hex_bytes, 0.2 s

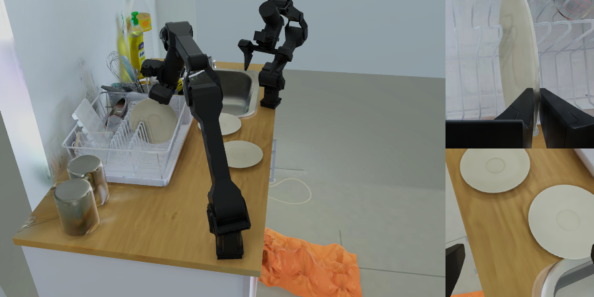R 121 601 1393, -34 73 -60, -87 0 49, 86. L -186 617 1202, -35 92 16, 18 -10 98, 2. Camera 794, 0 55 83, 100 0 0

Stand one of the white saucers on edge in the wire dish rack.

8008008008008008000007F37EF8237F77E67F0FFF
